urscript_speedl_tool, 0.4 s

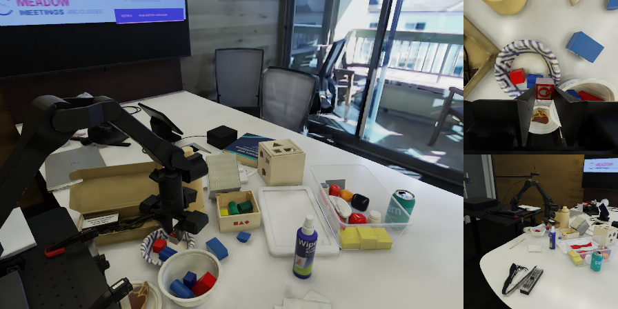R -160 549 586, -3 100 -3, 88 1 -48, 24. Camera 638, 0 46 89, 100 1 0

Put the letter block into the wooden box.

speedl(in_tool([0.137, 0.058, -0.018, -0.01, 0.41, -0.18]), a=5)
rq_move(201)
